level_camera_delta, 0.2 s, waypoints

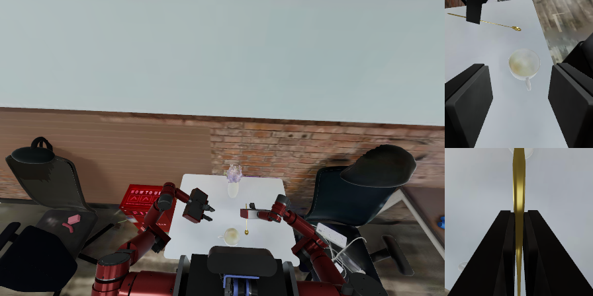R 162 1034 459, -33 82 46, 94 30 12, 5. L -52 933 399, 69 71 -16, -22 0 -98, 41. Camera 1213, 1 72 69, 100 -1 0

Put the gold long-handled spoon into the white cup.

R480495490506485499495 L500500501500502501499
